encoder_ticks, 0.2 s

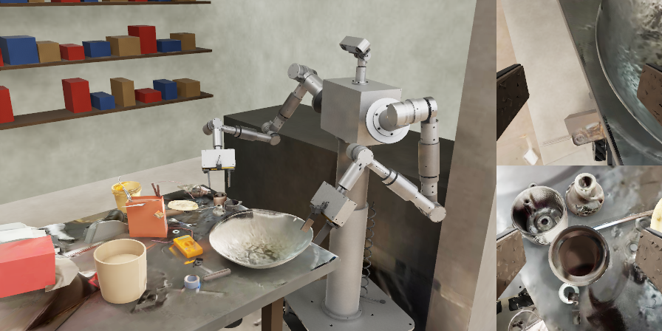R joints 116 -88 -79 -85 57 91 -60, 486 -228 90, 15 59 -79, 97 -25 -1, 78. L joints 93 112 -86 -135 7 93 -12, 377 438 167, 58 -1 -82, 0 -100 1, 78. Camera 1018 1616 884, -32 -88 -34, -94 34 0
3364,1047,1154,1083,2693,3089,1362,78,3104,3325,1066,507,2123,3108,1910,78

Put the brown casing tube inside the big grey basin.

3359,1041,1148,1091,2685,3072,1357,78,3108,3325,1064,507,2121,3105,1912,78
